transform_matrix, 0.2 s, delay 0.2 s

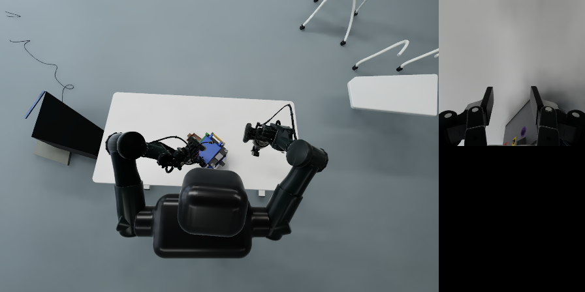R 378 -232 171, 9 10 -99, -98 19 -7, 45. L 316 55 166, 27 -22 -94, -65 -76 0, 24. Camera 10 -45 1283, 31 0 -95, 2 -100 1
right matrix: -0.184 -0.979 0.092 0.378 -0.976 0.193 0.102 -0.232 -0.117 -0.072 -0.991 0.171; gripper: 0.045
left matrix: 0.711 -0.650 0.266 0.316 -0.611 -0.760 -0.222 0.055 0.347 -0.005 -0.938 0.166; gripper: 0.024

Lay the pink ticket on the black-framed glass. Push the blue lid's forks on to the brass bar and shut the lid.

right matrix: -0.185 -0.979 0.092 0.378 -0.976 0.194 0.102 -0.232 -0.117 -0.071 -0.991 0.170; gripper: 0.046
left matrix: 0.707 -0.652 0.275 0.314 -0.609 -0.758 -0.232 0.057 0.360 -0.004 -0.933 0.161; gripper: 0.022
